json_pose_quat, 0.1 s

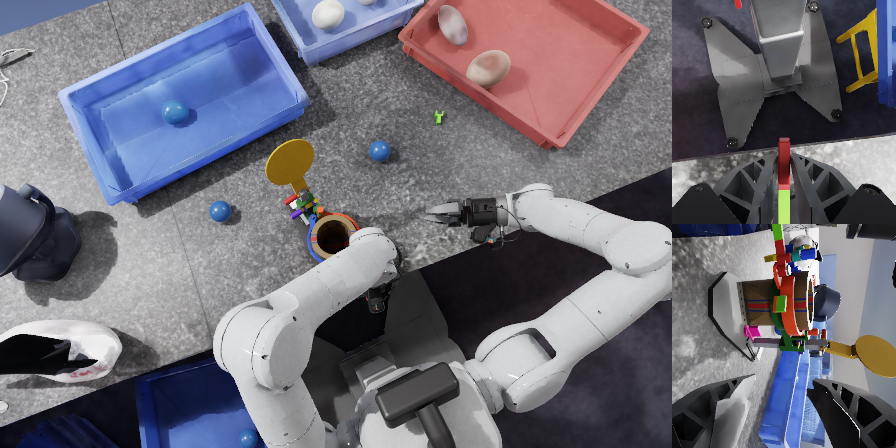R 361 -263 197, 40 88 -26, 17 21 96, 44. L 247 -38 160, -19 5 -98, 20 98 1, 8. Camera 191 77 1257, 22 -10 -97, -41 -91 0
{"right": {"position": [0.361, -0.263, 0.197], "rotation": [0.108, 0.193, 0.771, 0.597], "gripper": 0.044}, "left": {"position": [0.247, -0.038, 0.160], "rotation": [0.098, -0.097, -0.990, -0.016], "gripper": 0.008}}

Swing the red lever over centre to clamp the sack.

{"right": {"gripper": 0.043}, "left": {"position": [0.245, -0.049, 0.159], "rotation": [0.095, -0.019, -0.995, -0.007], "gripper": 0.000}}
